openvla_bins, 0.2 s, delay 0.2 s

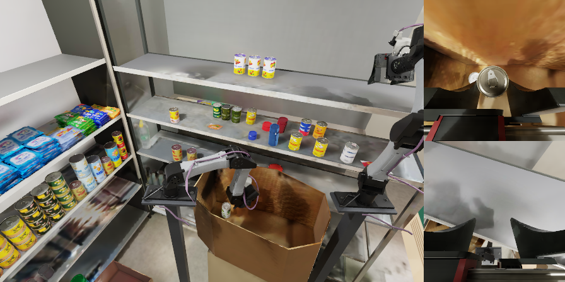R 684 -243 930, 5 -6 100, 100 3 -5, 87. L 174 328 1341, 18 -8 98, 97 18 -16, 57. Camera 779, 0 -80 -60

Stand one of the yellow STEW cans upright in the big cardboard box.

128 128 128 128 128 128 255 128 150 143 128 128 128 47
